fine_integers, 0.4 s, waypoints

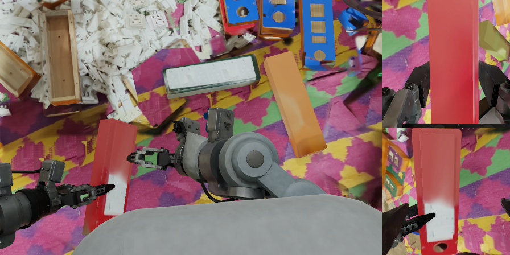R 254 91 226, 17 60 -78, -10 -78 -62, 101. L 215 195 178, 22 -68 -70, -15 -74 66, 47. Camera 96 16 1201, 22 -2 -97, -9 -100 0
25363,9115,22567,-24736,1900,-1655,10140,21539,19467,17795,23749,-800,3437,4709

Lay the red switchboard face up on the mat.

25177,13105,21113,-24472,2088,-1000,10140,21674,18379,18344,22545,-266,3208,452
